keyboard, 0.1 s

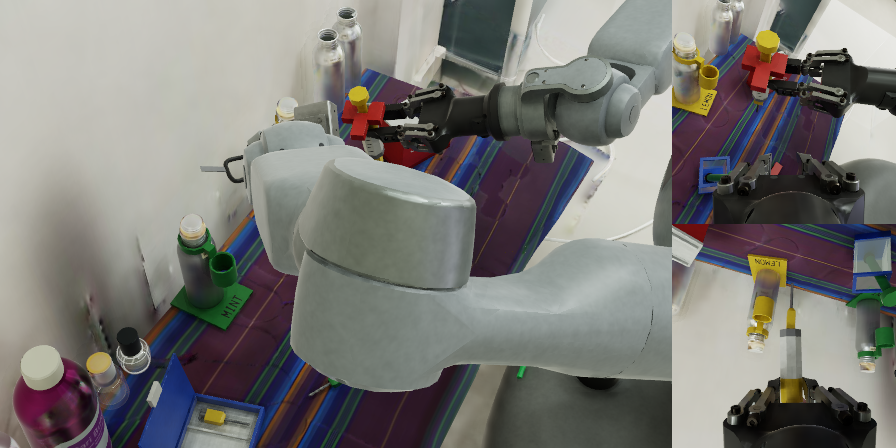R 44 835 837, -88 39 28, -23 15 -96, 25. L 63 843 722, 34 76 55, 93 -35 -8, 29. Camera 1068, 0 78 62, 100 0 0

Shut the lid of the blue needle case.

R> a7 r3 w8 k1 e2 j1 x25 L> s1
